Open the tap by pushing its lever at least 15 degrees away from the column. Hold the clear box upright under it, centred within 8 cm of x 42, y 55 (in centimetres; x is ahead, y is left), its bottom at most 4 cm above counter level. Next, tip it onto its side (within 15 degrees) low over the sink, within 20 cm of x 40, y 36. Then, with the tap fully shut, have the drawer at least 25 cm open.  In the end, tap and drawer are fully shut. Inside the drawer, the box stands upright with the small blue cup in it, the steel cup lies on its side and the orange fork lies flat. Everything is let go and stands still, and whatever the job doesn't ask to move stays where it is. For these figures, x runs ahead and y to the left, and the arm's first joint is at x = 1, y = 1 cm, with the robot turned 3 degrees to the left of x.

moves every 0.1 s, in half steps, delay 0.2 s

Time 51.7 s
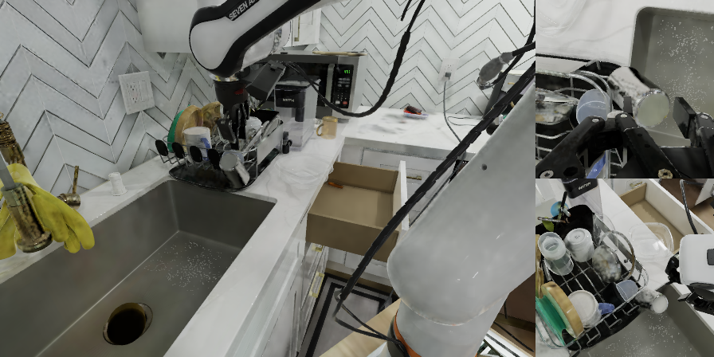C527 R485563418505597525470526408044e565478317

R579520504
R575524510502496498500
R573530514504494500500
R580538522506494500500
R568532521508494501500
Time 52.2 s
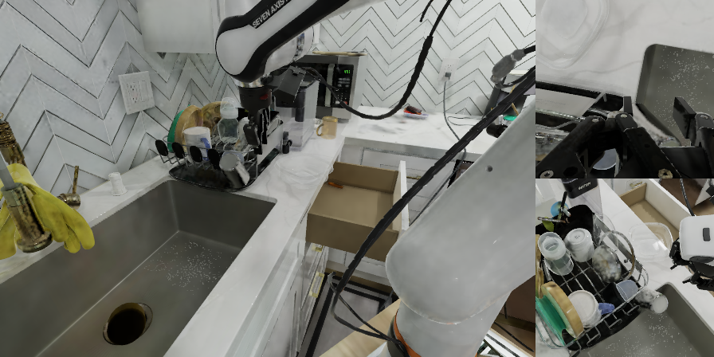C527 R498567420508597522474523406044e568478315

R570536523508494501500
R570540523508494501500
R574544524508494501500
R564538521508494501500
R558536520508494503500
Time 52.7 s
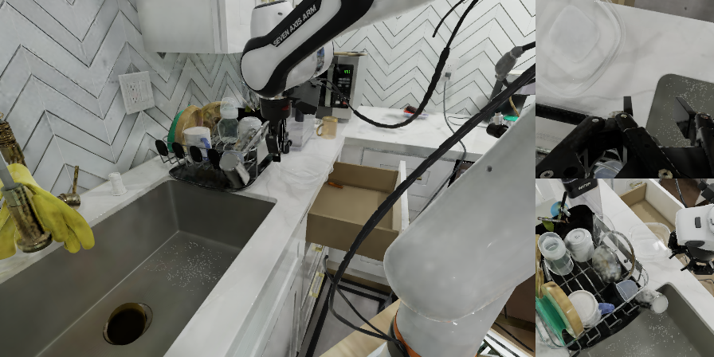C527 R510575425508597521477523405044e569478315

R547530516508496503500
R543528517508496501500
R537524515508496501500
R531522514508496501500
R525518512506498502500
